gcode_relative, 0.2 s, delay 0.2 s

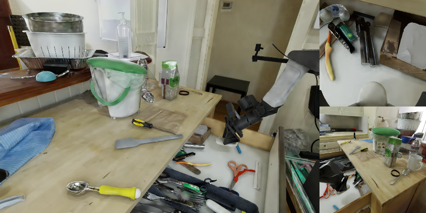R 338 -253 -116, 72 1 -69, 4 -100 3, 46. Camera 473 536 412, 22 -87 -44, -96 -27 4

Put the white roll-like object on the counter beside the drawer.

G91 G1 X9.5 Y-17.1 Z46.3 A0.2 B0.0 C-6.5 S1.1
